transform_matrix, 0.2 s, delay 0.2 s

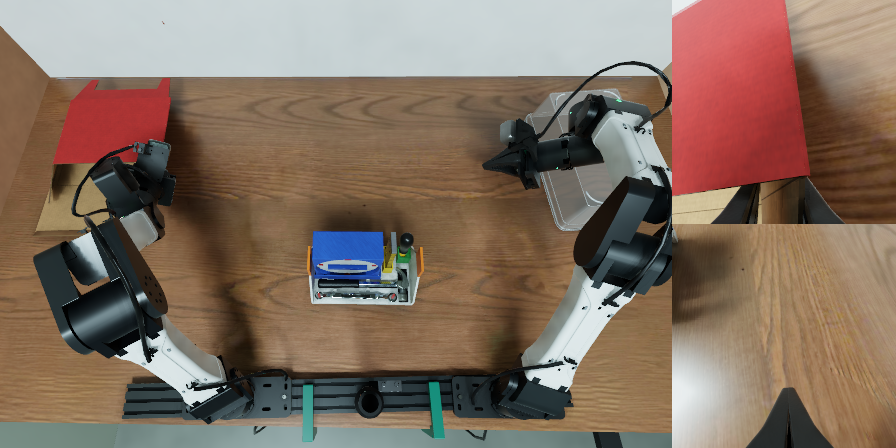R 435 -246 122, 15 80 -58, 98 -19 -1, 0. L 462 465 77, 82 21 -53, -5 -90 -42, 20. Camera 32 53 820, 37 2 -93, 0 -100 -2
right matrix: 0.116 0.982 0.148 0.435 0.568 -0.188 0.801 -0.246 0.815 -0.009 -0.580 0.122; gripper: 0.000
left matrix: 0.569 -0.045 0.821 0.462 -0.372 -0.905 0.208 0.465 0.734 -0.423 -0.531 0.077; gripper: 0.020

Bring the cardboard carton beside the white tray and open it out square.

right matrix: 0.117 0.982 0.147 0.435 0.569 -0.188 0.800 -0.246 0.814 -0.010 -0.581 0.122
left matrix: 0.570 -0.039 0.821 0.461 -0.372 -0.903 0.215 0.465 0.733 -0.427 -0.530 0.077; gripper: 0.000
